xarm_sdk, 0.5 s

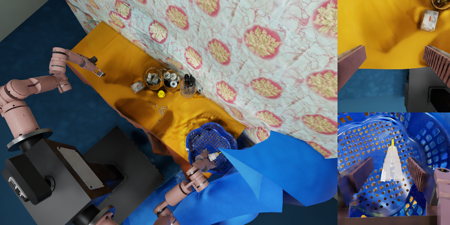R 537 -373 81, 50 -14 -86, -27 -96 -1, 55. L 396 439 220, 30 -1 -95, 2 -100 1, 81. Camera 295 -259 1365, 18 19 -96, 73 -69 0
right.set_servo_cartesian([537.2, -373.3, 81.3, -179.6, -31.2, -16.0])
right.set_gripper_position(574)
left.set_servo_cartesian([395.8, 438.6, 220.1, 179.1, -17.6, 1.3])
left.set_gripper_position(850)

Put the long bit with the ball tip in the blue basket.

right.set_servo_cartesian([532.1, -371.5, 111.2, -179.7, -30.9, -16.0])
right.set_gripper_position(432)
left.set_servo_cartesian([395.8, 438.5, 220.1, 179.2, -17.7, 1.3])
